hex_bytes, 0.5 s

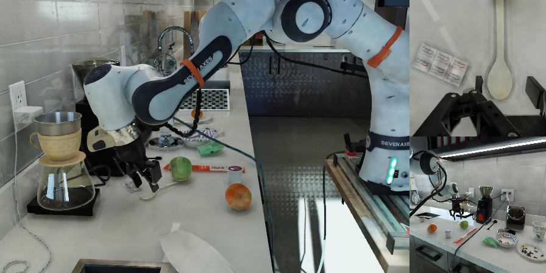R -158 453 1019, 22 92 31, 82 -1 -57, 57. Camera 490, 0 30 96, 100 0 0

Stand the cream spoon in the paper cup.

7C38078898008008005B2
